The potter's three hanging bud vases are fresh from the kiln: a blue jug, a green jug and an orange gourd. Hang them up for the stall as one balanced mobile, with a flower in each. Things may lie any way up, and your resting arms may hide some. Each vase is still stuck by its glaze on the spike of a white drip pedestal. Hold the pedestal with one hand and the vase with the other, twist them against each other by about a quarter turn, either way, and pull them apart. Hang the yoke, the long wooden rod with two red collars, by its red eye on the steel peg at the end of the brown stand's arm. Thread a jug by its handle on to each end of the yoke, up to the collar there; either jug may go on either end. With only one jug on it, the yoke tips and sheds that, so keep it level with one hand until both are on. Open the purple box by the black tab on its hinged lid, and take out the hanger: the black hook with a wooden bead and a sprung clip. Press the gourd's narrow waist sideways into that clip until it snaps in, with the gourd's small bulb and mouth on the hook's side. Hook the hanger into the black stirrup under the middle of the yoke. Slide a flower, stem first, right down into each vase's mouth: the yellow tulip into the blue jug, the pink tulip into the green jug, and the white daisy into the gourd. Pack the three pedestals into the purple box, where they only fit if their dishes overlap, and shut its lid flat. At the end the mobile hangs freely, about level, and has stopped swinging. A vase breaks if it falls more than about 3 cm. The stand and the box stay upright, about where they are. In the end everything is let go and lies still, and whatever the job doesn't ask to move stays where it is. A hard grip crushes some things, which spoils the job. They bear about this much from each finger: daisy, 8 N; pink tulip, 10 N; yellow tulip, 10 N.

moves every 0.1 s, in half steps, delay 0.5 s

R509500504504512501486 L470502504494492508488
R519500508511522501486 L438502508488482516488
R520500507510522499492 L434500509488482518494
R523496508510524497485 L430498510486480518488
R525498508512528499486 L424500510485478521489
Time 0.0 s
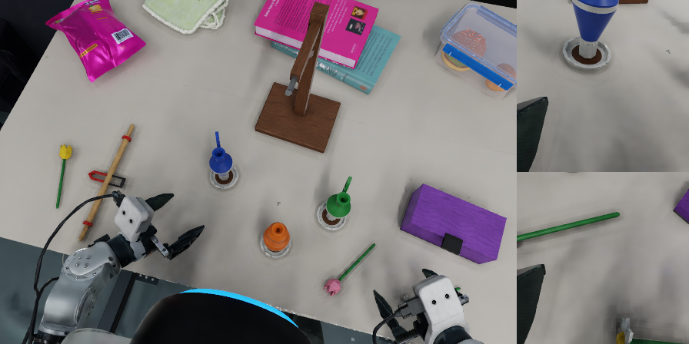C568 R556660263471563572592497539083e552629187 L468659294571535561569480430084e428640219

R522498507510524499493 L430500508486480518494
R522498507510524499486 L428500509487480520488
R524496506512526499486 L420500511485478522488
R522498507510524499492 L426500509487480520494
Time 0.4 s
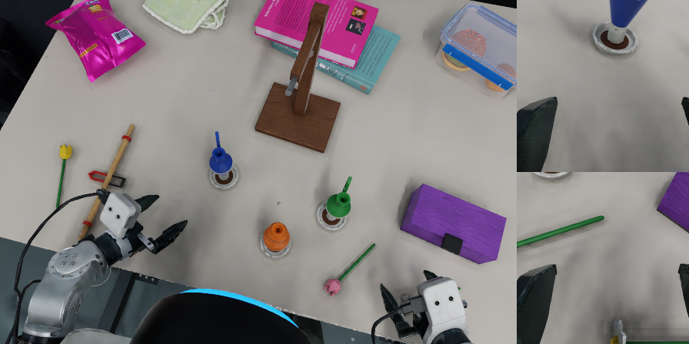C568 R559661265479559578596497528066e550631187 L460660295563544564576482437070e425638219

R523494508512524497485 L422502508484478519489
R523494510512526497486 L414502510483474521490
R519496508512522499493 L422502508487478520494
R515496509510520499480 L427500507488478518500
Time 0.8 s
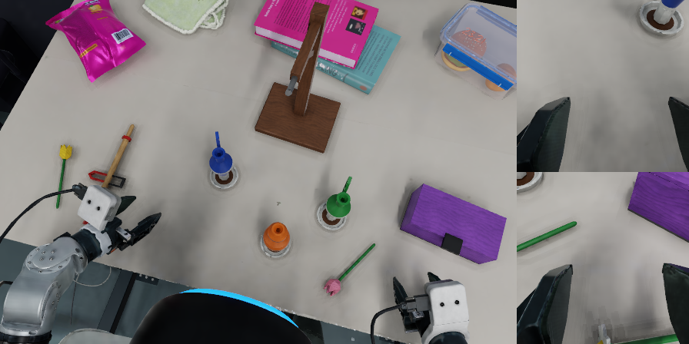C568 R563661266492554584599496512047e546634186 L449660297550556566584487448054e422635220

R515498509510518499480 L432500508490480517500
R512498507508516500489 L436498507490482515500
R510498506508514500500 L444498507491484513500
R505498505506510498500 L458496505494488510500
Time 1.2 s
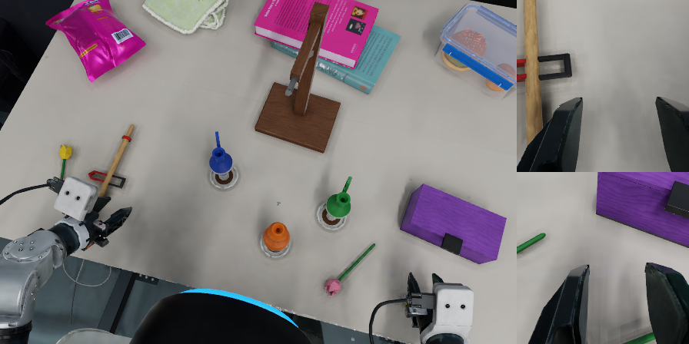C568 R567661266506549587600495495029e541637187 L436661298534568565591493459041e418632223

R510498508508514500500 L472494505498492507500
R515498509510518499500 L483494505501496504500
R515500509511522501500 L487492505
R508498506506512500500 L489492505
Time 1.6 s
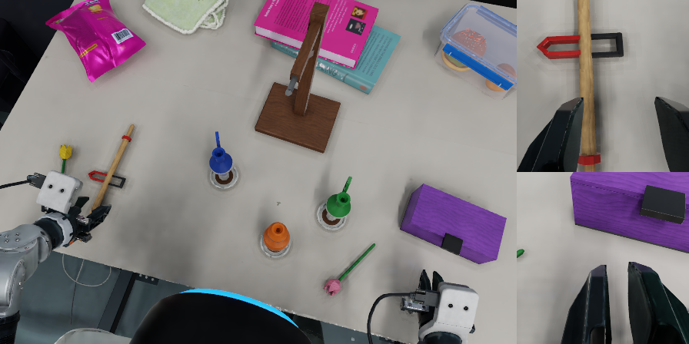C568 R570661267517544588599496483009e538640188 L427662299522575562595498468040e416629226

R506498507506512498500 L489492505
R508498508508514498500 L489492505
R511496510510518499500 L490494503
R511498510508516500500 L492496502
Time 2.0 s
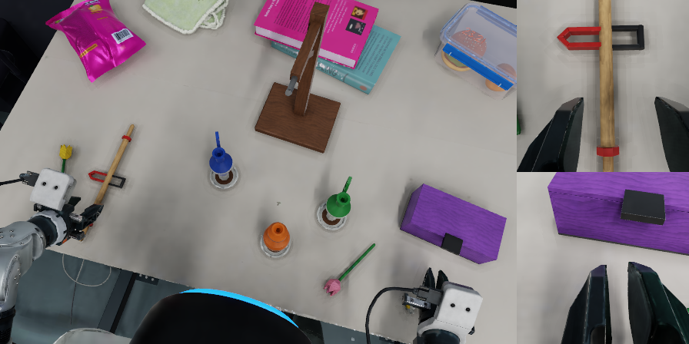C568 R573661268526540588596497473009e535642190 L424662299519577561596500471040e415628227

R504498507506508500500 L496498501
R498498507
R495496505
R493496506
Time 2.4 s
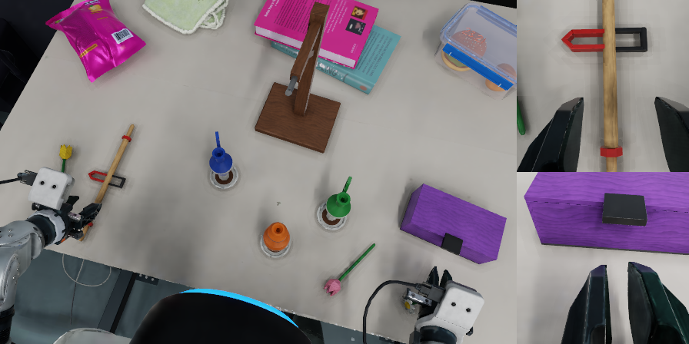C568 R576661268535536586593498463009e532643191 L423662299518577562596500472040e415628227

R493496506
R493496506
R493496506
R495496503
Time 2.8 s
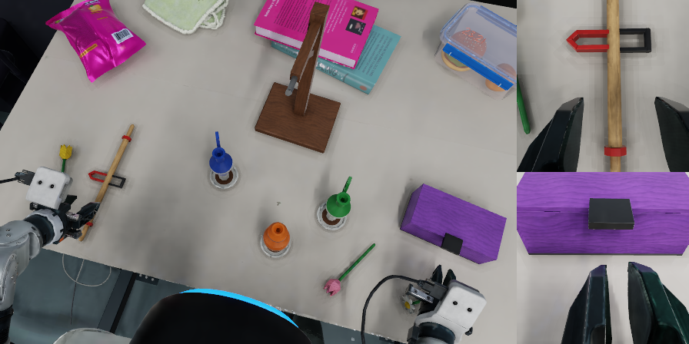C568 R577661269540534585590499457009e531645193 L422661299517577562596501472040e415628227

R497498503
hold
hold
hold
R509508518 L502516516
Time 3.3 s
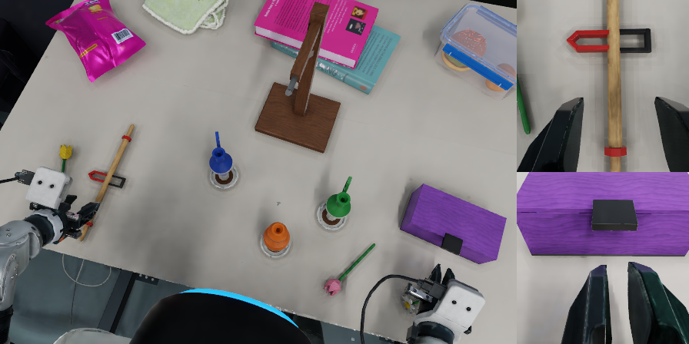C568 R577661269540534585591499458009e531645193 L422661299517577562596501472040e415628227

R518518537502502499500 L506532530498498499500
R523522541 L505544534
R522520536 L503548528
R516484523505500497500 L502542524
R509450512513500493500 L504538522
R512426513520500489500 L504526514
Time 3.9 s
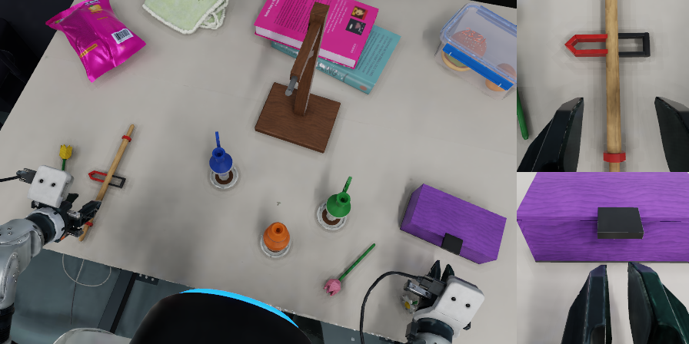C568 R577661272540532586591500458009e531645195 L423662301518576562596500472040e415629229

R514418521522500488500 L502518508
R518424530524500490500 L502510501498500501460
R520430538524500490500 L502506501500500500460
R527442547524502490500 L502504499500500500475
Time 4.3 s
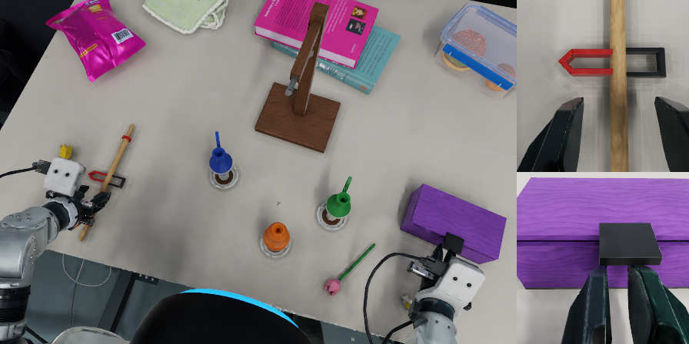C568 R580661278540530586591500458009e534648201 L424669307518577562596499473040e416631234

R531454554524502488500 L502504501500500500490
R533470555522502488500 L502504499500500500490
R532482550518502489500 L502504499500500500490
R525492541512500491500
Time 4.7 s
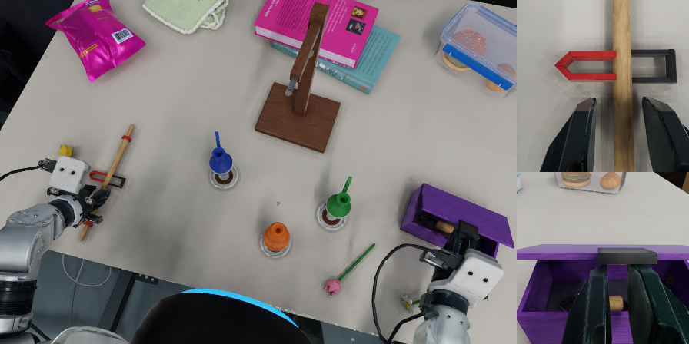C568 R582648282542515590591500458009e536648204 L424671308517577561596500473018e417632235

R515496525507498494500
R512498522507498494500
R510498524507500494500
R511498526507500494500
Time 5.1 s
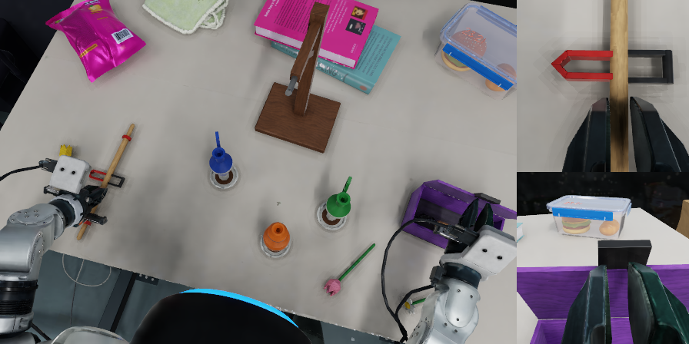C568 R587639292544498590590501456009e540649213 L424671309517577562596500473010e417632235

R509498520507500494500
R507498519505498495500
R507496519505498495500
R509494518505498497500
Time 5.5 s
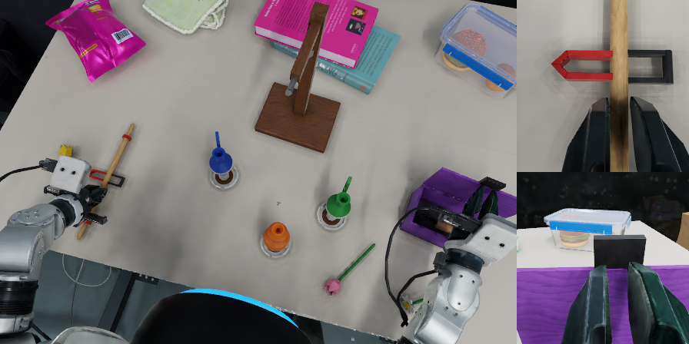C568 R590639297543492590590501456009e541649219 L424671309517577562596501473011e417633235

R509494518507500496500
R507494511
R504494507
R499492504
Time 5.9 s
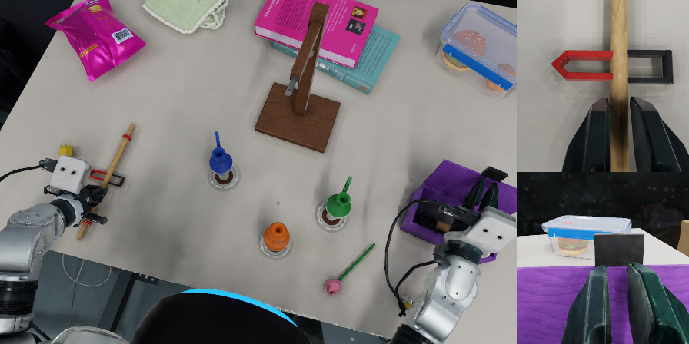C568 R591640300543488589590501456009e542648223 L424671309517577562596501473011e417633235

R500492506
R500490506
R499490504
R499494504
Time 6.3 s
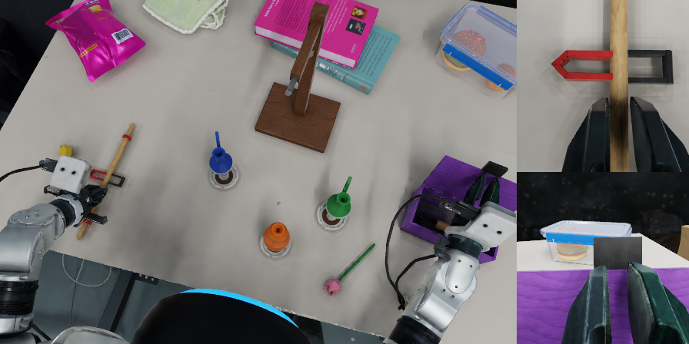C568 R593640302544485589590501456009e543648225 L424671309517577562596501473011e417633235

R501496502
R501496502
hold
hold
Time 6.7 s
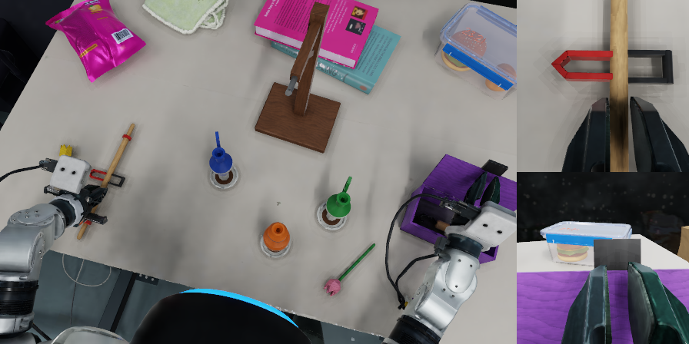C568 R593640302544485589590501456009e543648225 L424671309517577562596501473011e417633235

hold
L501476498
L504452499500502500490
L509444504509508504490
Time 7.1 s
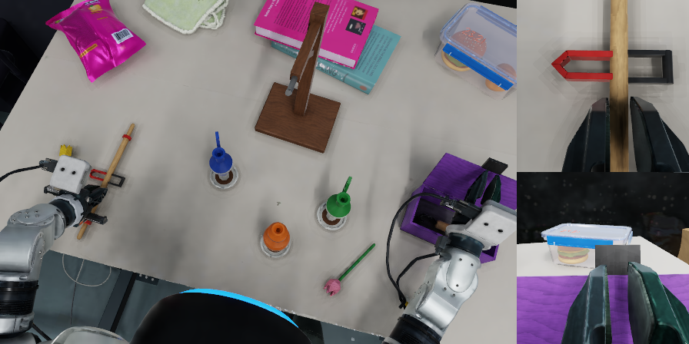C568 R593639302543484589590500456009e543647226 L424671309517577562596501473011e417632235

L512448513519514508490
L517464518526520512490
L523470523533524514490
L525472524537528515490
L529472523537530515490
L531466523538530517490
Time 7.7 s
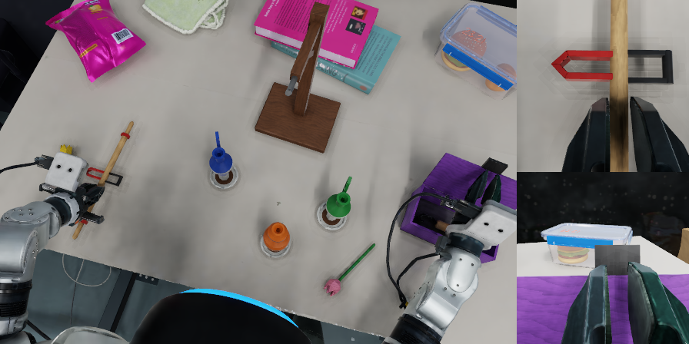C568 R593639303543484589590500456009e543647226 L425666308517577562596502471011e416631235

L533464522536528518490
L536460519536528518490
L540458518536530518490
L541456516536530518490
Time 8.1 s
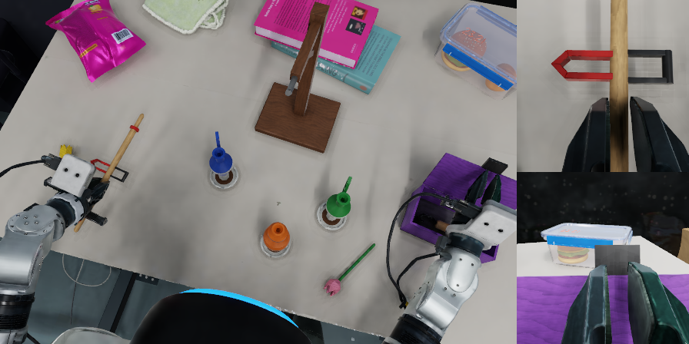C568 R593639303543484589590500456009e543647226 L428663310521567571591514460011e416631231

L543454515536530518490
L544456511535528516490
L546456511535528516490
L551454512535528516490
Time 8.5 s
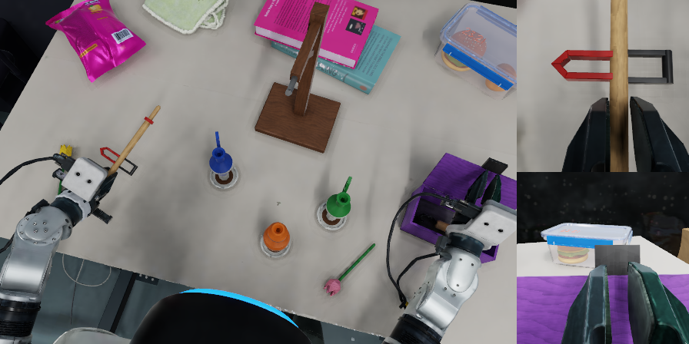C568 R593639303543484589590500456009e543647226 L434658313527555579581531451011e417632229

L554452510536528518490
L558452508536528518490
L562452507536530518490
L567452505535530516490
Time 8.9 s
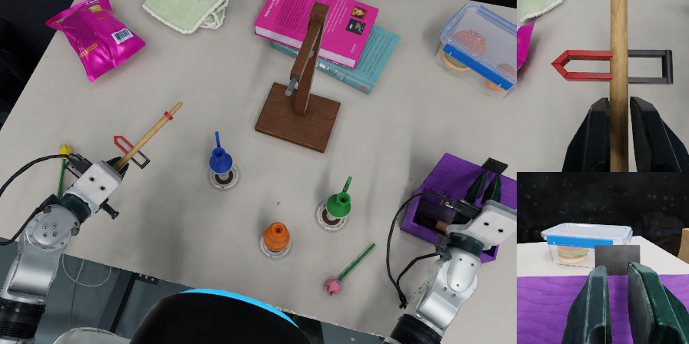C568 R593639303543484589590500456009e543647226 L441652315536542583568549446011e417632229

L567454503533530516490
L569456503533528516490
L572454500534528518490
L576454499533528516490
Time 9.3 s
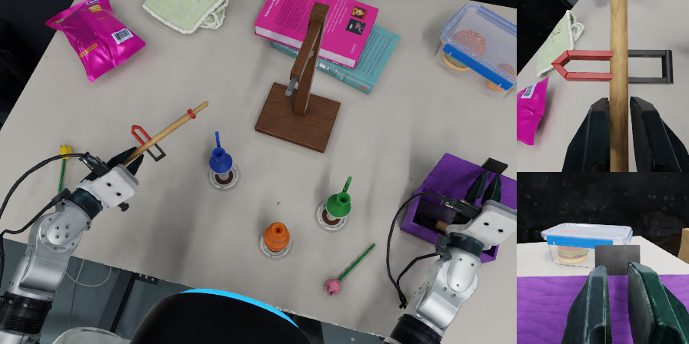C568 R593639303543484589590500456009e543647226 L450645316546529584554566448011e418633231

L580452496533528516490
L555468496523520510490
L557466495524520512490
L567458495526522514490
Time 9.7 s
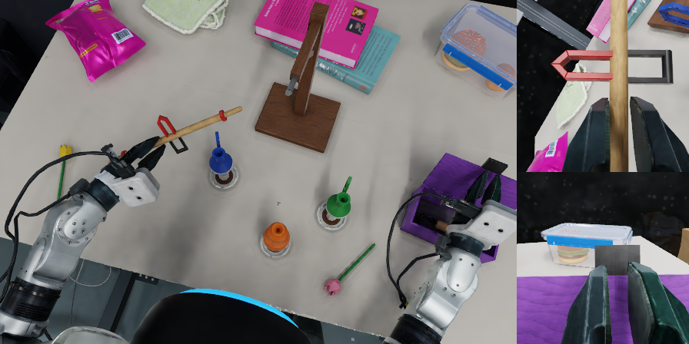C568 R593639303543484589590500456009e543647226 L462638317557518580539580454011e418634236

L581444495533526516490
L585444494531528517490
L585442494531528517490
L585440494531526517490
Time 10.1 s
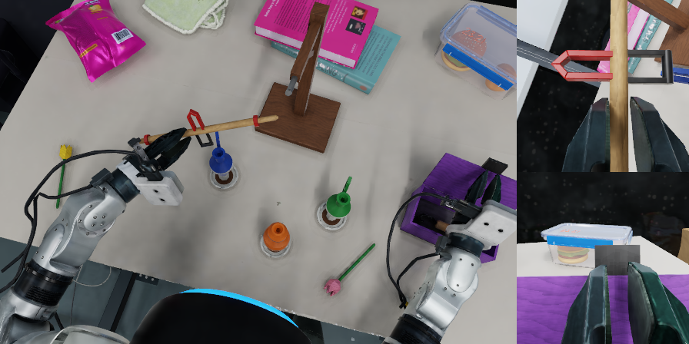C568 R593639303543484589590500456009e543647226 L473632317567510574526589464011e419634243

L583436495529526517490
L583430495530526519490
L553458496518516512490
L522486498506506507490
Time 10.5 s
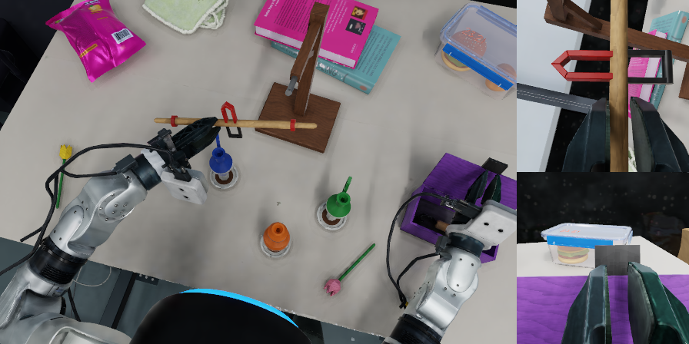C568 R593639303543484589590500456009e543647226 L487623316577503564514597479011e422633252

hold
L500492500
L500488500
L500488500
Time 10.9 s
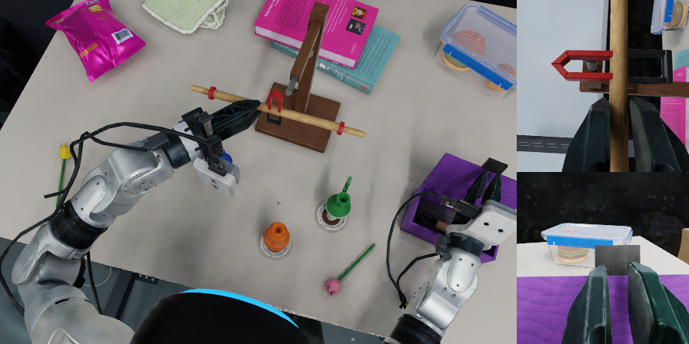C568 R593639303543484589590500456009e543647226 L502611315586500551502600496011e427630265

L500488500
L500490500
L498492501
hold
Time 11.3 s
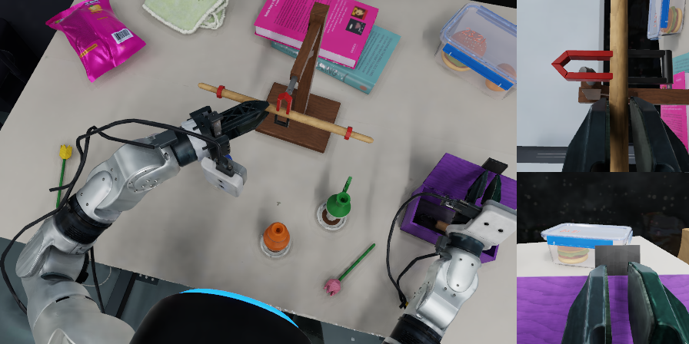C568 R593639303543484589590500456009e543647226 L503611315587502549500600496011e428629267

hold
hold
hold
L503502505502500499490
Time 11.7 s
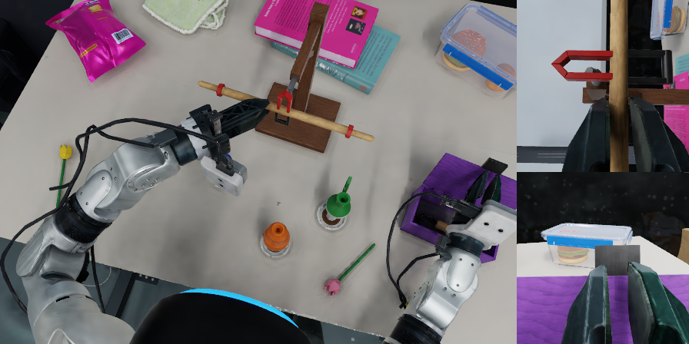C568 R593639303543484589590500456009e543647226 L504610315587501549500600497011e429629267

L505502511505500497490
L506508515
L508514514
L509514518
L509514520
L506512515
L507512513
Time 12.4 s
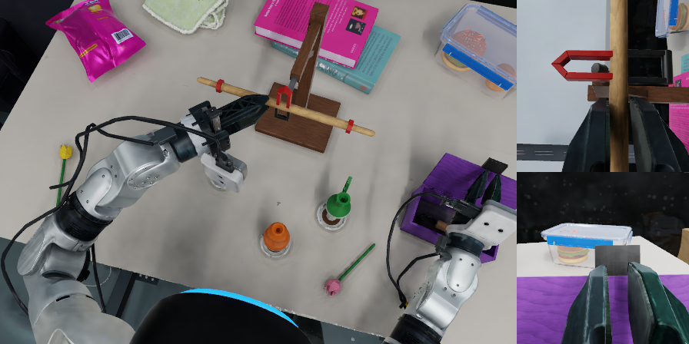C568 R593639303543484589590500456009e543647226 L504610316587499550501600499011e429629268

L507510513
L508510514
L504508509
L504512507
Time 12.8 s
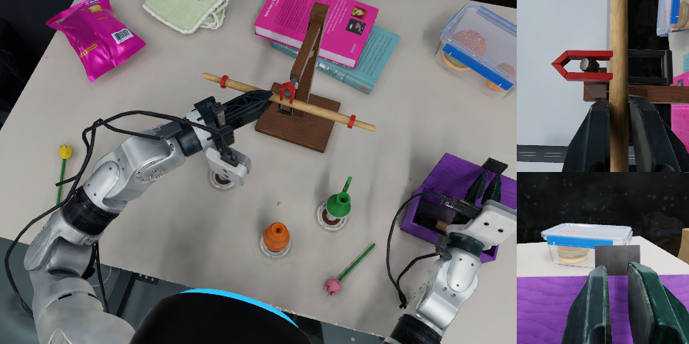C568 R593639303543484589590500456009e543647226 L505611319587498550502600500011e431630269

L504516507
L504516507
L503510503
L502506501
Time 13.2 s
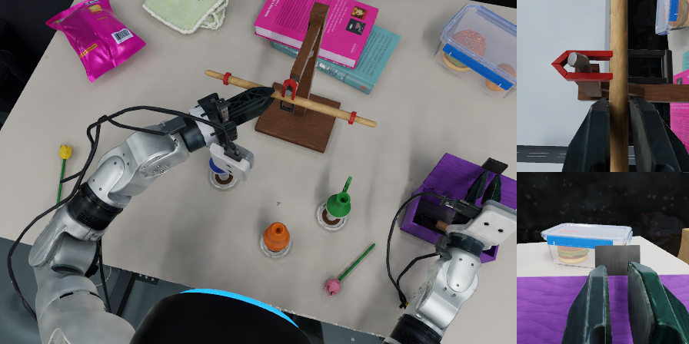C568 R593639303543484589590500456009e543647226 L506612321587499550501600500011e432630270

L502506501
L502506501
L502506501
L501504502
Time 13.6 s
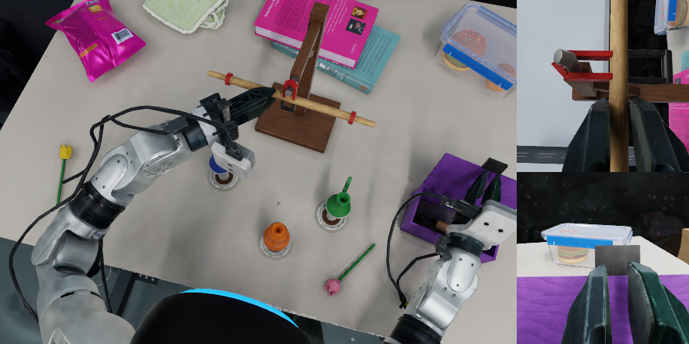C568 R593639303543484589590500456009e543647226 L506614322587498549502600500011e433630270

L501504502
hold
hold
hold
hold
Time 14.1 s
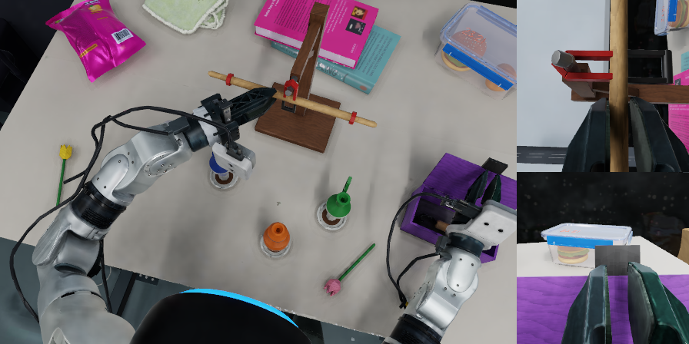C568 R593639303543484589590500456009e543648225 L506614322587498549502600500011e433630270

R491500482498498501500 L500504500501500502519
R484500463 L500504500501500502519
R486500471 L500500500500500500514
R491498490 L499492498
L499492498
R498504499 L499492498
R498504499 L475496484499500498500
R498506499 L451500470497500497500
R499506498 L442506459490500492500
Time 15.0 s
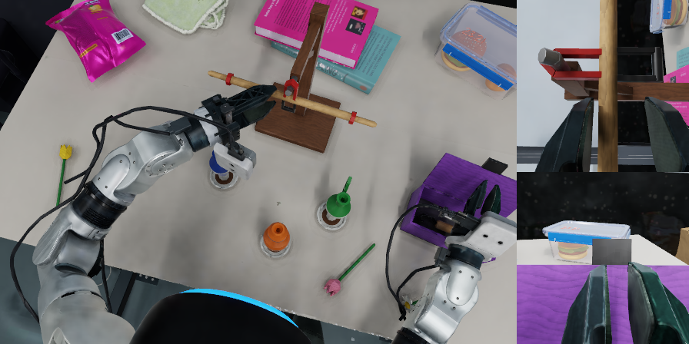C568 R591639298542485589590499457009e542648221 L506616323587500550500600500028e433630270

R499504498 L448506460484500488500
L453512463476500486510
L456518466471498483510
L462524467466498482506
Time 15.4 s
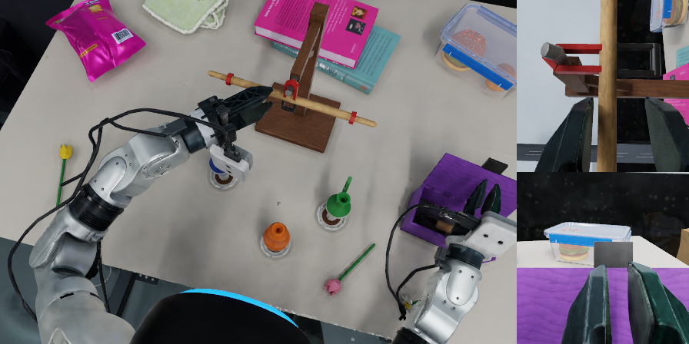C568 R591638298542484589590499457009e542648221 L503617322586500551501600499028e431630268

L464528466464498481500
L469530467462496481510
L470532466462496483510
L478534464462498483505
